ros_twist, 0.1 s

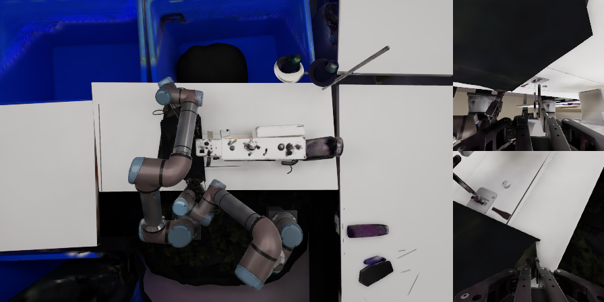R 236 211 24, 26 -16 -95, -86 -48 -16, 9. L 516 209 101, -81 -45 -37, 49 -87 1, 23. Camera 400 56 1696, 1 -1 -100, -1 -100 1

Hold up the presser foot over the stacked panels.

right_twist: {linear: {x: 0.000, y: 0.000, z: 0.000}, angular: {x: 0.00, y: 0.00, z: 0.00}}
right_gripper: {position: 0.000}
left_twist: {linear: {x: -0.019, y: -0.037, z: -0.011}, angular: {x: -0.04, y: 0.07, z: -0.01}}
left_gripper: {position: 0.024}
